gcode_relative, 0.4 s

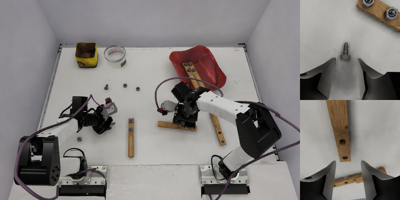R 226 -175 65, 7 9 -99, 98 -20 5, 47. L 233 217 40, 34 -61 -71, -87 -49 0, 42. Camera -164 18 978, 49 0 -87, -1 -100 0

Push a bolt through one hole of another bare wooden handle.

T1 G91 G1 X2.1 Y-5.0 Z-10.4 A-0.5 B0.5 C0.9 S47.9
T2 G91 G1 X0.0 Y0.0 Z0.0 A0.0 B0.0 C0.0 S43.0
